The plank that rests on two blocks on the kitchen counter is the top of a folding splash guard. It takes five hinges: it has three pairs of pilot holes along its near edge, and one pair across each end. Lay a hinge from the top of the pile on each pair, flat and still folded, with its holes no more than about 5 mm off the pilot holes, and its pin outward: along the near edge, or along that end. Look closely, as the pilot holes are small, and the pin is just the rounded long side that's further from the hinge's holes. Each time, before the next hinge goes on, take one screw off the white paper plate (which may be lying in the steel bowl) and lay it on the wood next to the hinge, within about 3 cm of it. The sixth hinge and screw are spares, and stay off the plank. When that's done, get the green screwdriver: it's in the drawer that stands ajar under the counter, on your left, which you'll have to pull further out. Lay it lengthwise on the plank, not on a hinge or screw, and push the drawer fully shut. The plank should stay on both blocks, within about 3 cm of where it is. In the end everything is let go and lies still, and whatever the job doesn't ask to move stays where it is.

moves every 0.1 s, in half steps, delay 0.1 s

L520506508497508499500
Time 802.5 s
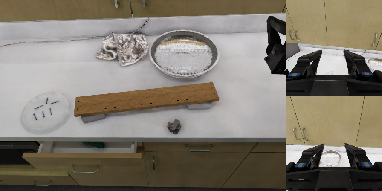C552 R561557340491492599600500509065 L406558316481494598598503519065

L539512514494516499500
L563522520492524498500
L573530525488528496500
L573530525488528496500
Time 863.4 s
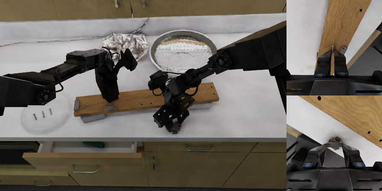C552 R519675349500600500579500561045 L456661373499600499539499408005

L497478499500498500505
L493454500
R502484499 L466450507501490502500
R501466497 L440450515503484501500
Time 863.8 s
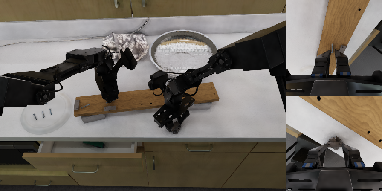C552 R519675349500600500579500561045 L456659373499600498539498408011

R500452500 L419462517503480501500
R495432506501512502490 L417472517504472499500
R492416510501522502490 L424478514504468499500
R493416507501526502490 L440482512504470499500
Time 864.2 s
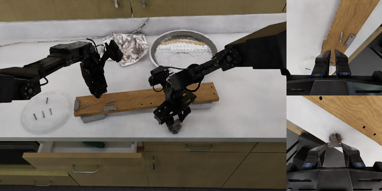C552 R519668349500600499581501558045 L444655375499600498551499414011

R477424519501530502490 L439482513504470499505
R460430530503534501490 L433482515506466501505
R457442532504528502490 L441482514506472501500
R442454543504526502490 L440482515507470500500
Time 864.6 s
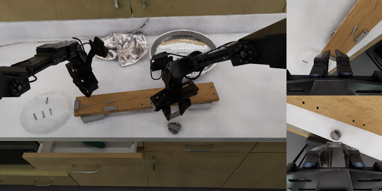C552 R517658350501600497591500541045 L434655376499600499566500425015

R426464551504530502490 L437482517506468498500
R433478544504526502490 L444482514504472499500
R433492540501524502490 L438482516504470499500
R427496546501528502490 L435486516504468499500
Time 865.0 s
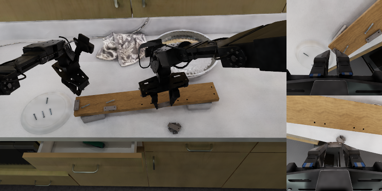C552 R508652357500600498597500524045 L425654377500600501579501438016

R434496538501524502490 L444488514504472499500
R441502534503516501490 L436494513504468499506
R441506534503510501490 L426498513504462499506
R455512526 L417500514503456498505
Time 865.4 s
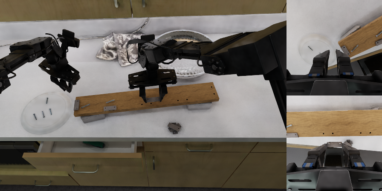C552 R499653364500600498600500510045 L416652379500600503589502454019

R467512516 L410500514503456498500
R480506509 L410500514503456498500
R485498506 L411498513503456498500
R485492506 L414504513503456498500
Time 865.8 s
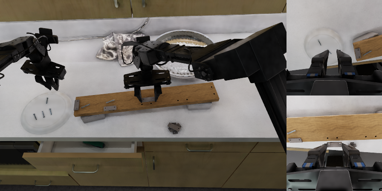C552 R496656365501600498600499509045 L401653381500600505598501480022

R486494505 L417514514503456498500
R486494505 L438536509503462498505
R486494505 L460550506503472498505
R490494502 L476552504502480499500
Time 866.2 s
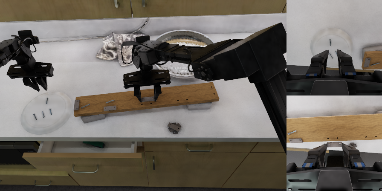C552 R495656366500600498600500509045 L390657382500600507600500505025

R491496501 L485540506503484501500
L489534505503490501500
L491526504503494501500
L490520502
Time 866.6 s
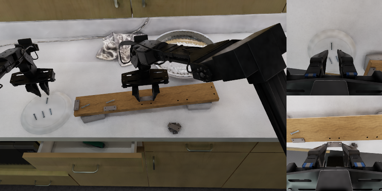C552 R494655366500600499600500509045 L389665382500600507599499513027

L490518502
L490516502
L490510502
L488510501
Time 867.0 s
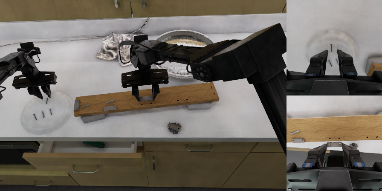C552 R494655366500600499600500509045 L389669382500600507599499513027

L490508502
L490510500
L490504502
L490500502
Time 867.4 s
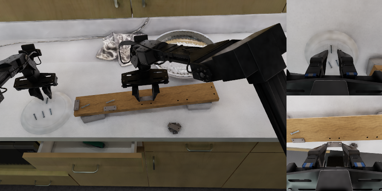C552 R494655366500600499600500509045 L389671382500600507599499513027

L490498502
L490498500
L488496501
L488496501
L491498501
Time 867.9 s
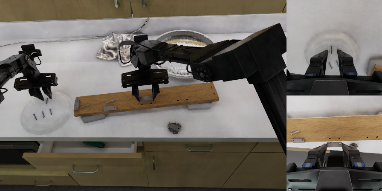C552 R494655366500600499600500509045 L388671382500600508599499514027

L496498501
L497498502
hold
hold
R501512497 L500504500500500500490
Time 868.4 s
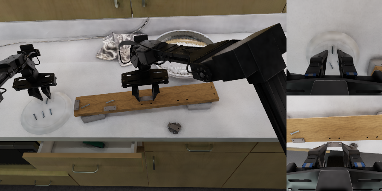C552 R494655366500600499600500509045 L388671382500600508599499514027

R503520498500498500490 L500510500500500500490
R502518499 L500510500500500500494
R505520497 L499514498
R504522495 L500514500
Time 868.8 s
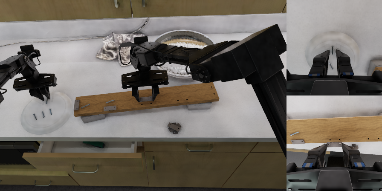C552 R493657366500600500600500509045 L388671382500600508599499514018

R504520495 L500512500
R504518495 L500512500
R504518495 L500514500
R504516495 L500510500
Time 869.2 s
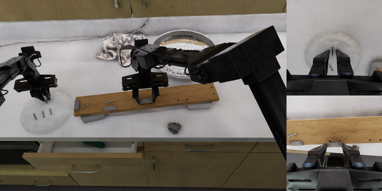C552 R493660366500600500600500509045 L388673382500600508599499514018

R504516495 L501508497
R504516495 L501508497
R504512495 L501508497
R504506495 L499508496
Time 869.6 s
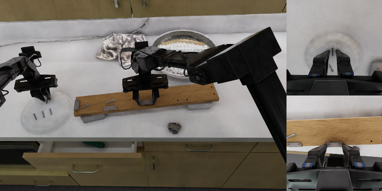C552 R493662366500600500600500509045 L387673383500600509599499514018

R504506495 L501508494
R504506495 L501506497
R504506495 L501506497
R502504496 L501506497
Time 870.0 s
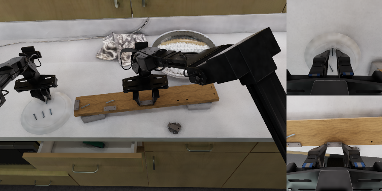C552 R494662366500600500600500509046 L387673383500600509599499514018

R502502496 L499508496
L501506497
L499508496
L499508496
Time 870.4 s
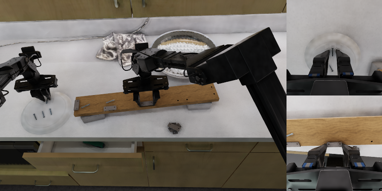C552 R494663366500600499600500510046 L387673383500600509599499514018

L499508496
R498498501500498500514 L502502496
R498498501500498500513 L502498496
R498500501500500500509 L501498497500500500490
L501498497500500500490
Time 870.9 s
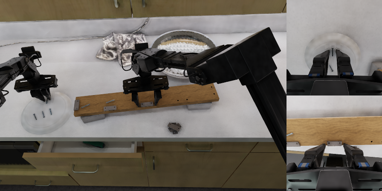C552 R494663366500600499599500510057 L387673383499600509599499514015

L505498497500500500495
L509498499
L509496499
R499498503 L509496499
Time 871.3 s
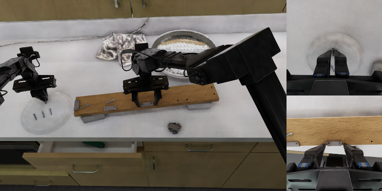C552 R494663365500600499599500510057 L386673383499600509599500515006

R503474501 L509496499499500498493
R508452497501502502500 L509496499499500498493
R531448481501518502500 L512498499
R550448467503534501500 L513498498
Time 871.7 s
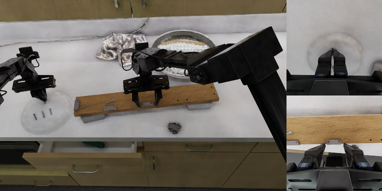C552 R495661364501600498600499509057 L386673382499600509599500515002

R543464478504528502500 L512496499
R547476477504530502500 L513474498
R555484467503538501500 L512450499
R555486467503538501505 L518422502
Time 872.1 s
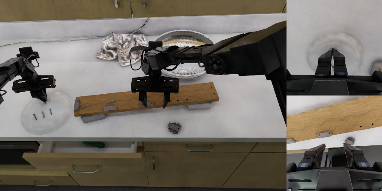C552 R502657359501600498599499490057 L386673381500600508599499516002

R552488469501534502505 L521400510
R548488471503530501500 L528390512
R531488481503520501500 L525418512
R529494482501520502500 L547438509503500498498
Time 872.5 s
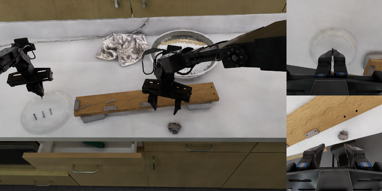C552 R510656354501600499595499470061 L388661381500600507599499516002

R534502479501524502500 L568450504
R542504476501530502500 L587444506502500496498
R530500484503522501500 L569454508
R519510489502516499500 L571464507505502497498
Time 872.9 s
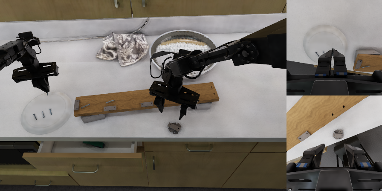C552 R515658351500600499590500457061 L398656380502600506598497518002

R512524489500512500500 L573472503505498497498
R514536488500514500500 L583474503505496497498
R512532486497510499500 L571474507
R512534486496506498500 L574476505505502497498
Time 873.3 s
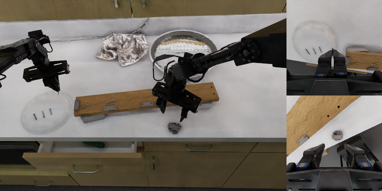C552 R516660351499600502587501450061 L409655380504600506598495521002

R512538486 L577476505504500495498
R511542488 L587476503504498495498
R512532489 L571476504
R510530490 L573478503503502498498
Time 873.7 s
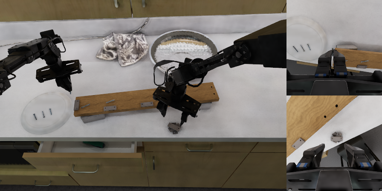C552 R516665350500600501586501449061 L421655379506600506597492523002

R509528492 L577478502504500495498
R509530492 L587478503504500495498
R507522495 L571476504
R507522495 L573476503505500497498
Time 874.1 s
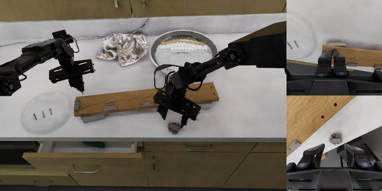C552 R517669349500600501586500449061 L433655378509599506597490524002

R505522497 L577476502505498497498
R505522497 L587478503504498495498
R505518497 L573478503
R505516497 L573478503505502497498
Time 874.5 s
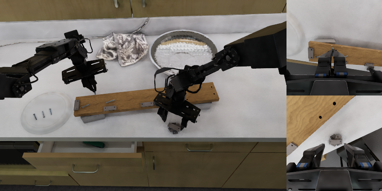C552 R517672349500600500586500449061 L445654377511599506596488526002

R504516499 L578478504504500495498
R504516499 L590482503504500495498
R504512499 L573484503
R503512498 L574494497501502497498
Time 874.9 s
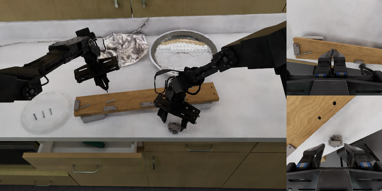C552 R517674349500600500586500449061 L456652378513599508595485528002

R505514497 L578496497499498496498
R505514497 L588498497
R505510497 L596496494501502494498
R504508499 L600496494501502494498
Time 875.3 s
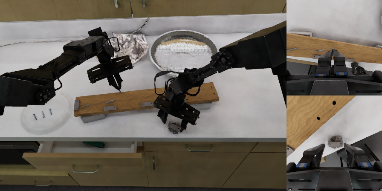C552 R517675349500600500586500449061 L469652377515599508594483530002

R505506497 L573496496
R504504499 L565496496
R505506497 L567494498502500499498
R505506497 L567498498
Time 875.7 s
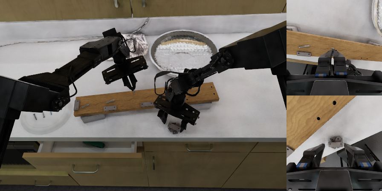C552 R517675349500600500586500449061 L481652376517598508593481531002

R505504497 L567500495
L544498496
R503502498 L530508498
L523514501
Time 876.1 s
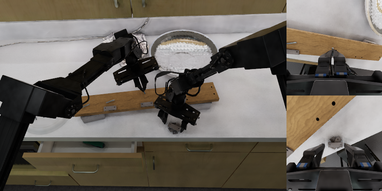C552 R517676349500600500586500448061 L489654375518598507593481531002

L520512501
L520510498
L519510496
L515510497
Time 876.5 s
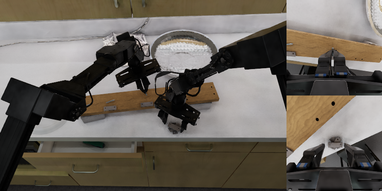C552 R517676349500600500585500448061 L491657376517598507593481532002

L513508501
L513510501
L513506501
L512506499
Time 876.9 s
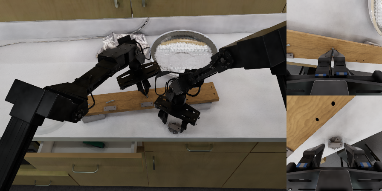C552 R517676349500600500585500448061 L491659375517598507593481532002

L513506501
L512504499
L512500499
L513494501
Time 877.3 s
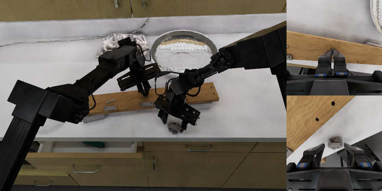C552 R517676349500600500585500448061 L491661375517598507593481532002

L512496499
L512496499
L512494499
L510494500
L506494501
L501496502
